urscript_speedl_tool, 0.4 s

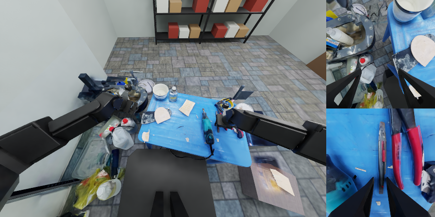R 350 554 199, 1 100 8, 98 1 -19, 29. L -195 470 286, 17 91 39, 92 0 -40, 86. Base. Camera 568, 0 87 50, 100 0 0

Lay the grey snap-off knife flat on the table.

speedl(in_tool([0.001, 0.007, 0.005, -0.03, 0.00, 0.02]), a=5) # right
rq_move(212) # right
speedl(in_tool([0.000, 0.000, 0.000, 0.00, 0.00, 0.00]), a=5) # left
rq_move(32) # left
set_base([0.000, 0.000, 0.000])
